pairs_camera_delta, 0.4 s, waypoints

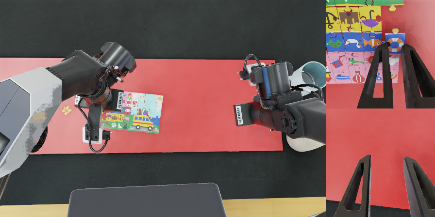R 200 2 803, -12 -6 99, 98 -17 11, 30. L -151 -8 836, -8 20 98, -99 -11 -6, 13. Camera 852, 8 -19 -98

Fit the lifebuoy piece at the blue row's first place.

R: position x=+0 y=+0 z=+0 rotation rx=+0.1 ry=+0.1 rz=+0.1 grip=-1 | L: position x=-8 y=+5 z=-5 rotation rx=+0.3 ry=+0.2 rz=+0.1 grip=-3
